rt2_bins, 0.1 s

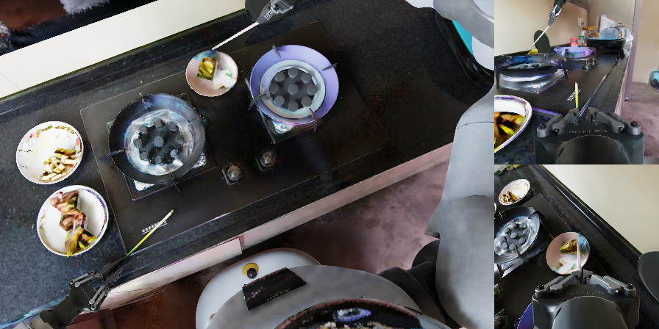R 645 -243 178, 13 59 -80, 81 -53 -26, 5. L 258 284 24, 37 -90 -25, -92 -38 2, 15. Camera 112 21 952, 26 -11 -96, -40 -92 0

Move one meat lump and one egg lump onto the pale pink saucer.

0 128 128 128 128 128 128 255 128 128 127 128 127 129 214
